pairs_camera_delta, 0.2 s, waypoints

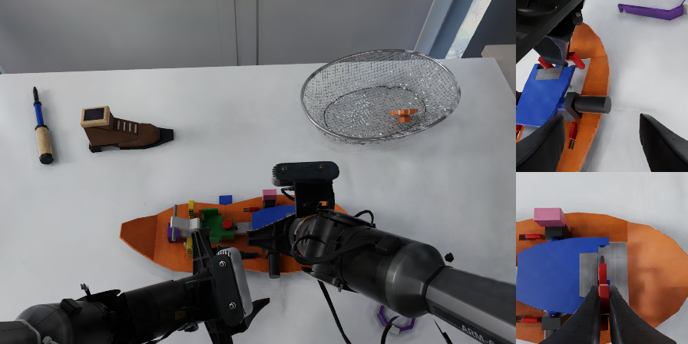R 66 85 620, -3 7 100, 100 -5 3, 6. L -7 151 592, 69 -5 72, 24 96 -16, 60. Camera 643, 0 -56 -83

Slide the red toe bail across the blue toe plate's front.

R: position x=+2 y=+2 z=+1 rotation rx=-0.4 ry=+0.6 rz=+0.1 grip=-6 | L: position x=+0 y=+0 z=+0 rotation rx=-0.1 ry=+0.0 rz=+0.0 grip=+1
